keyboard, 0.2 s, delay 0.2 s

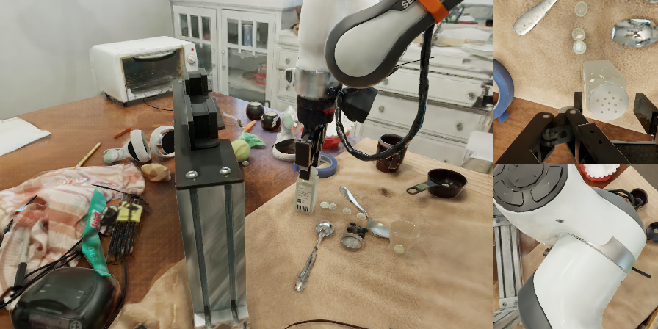R 132 366 592, 0 100 0, -44 0 -90, 56. Camera 474, 0 51 86, 100 0 0

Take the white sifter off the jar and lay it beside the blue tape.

> d1 f2 x44
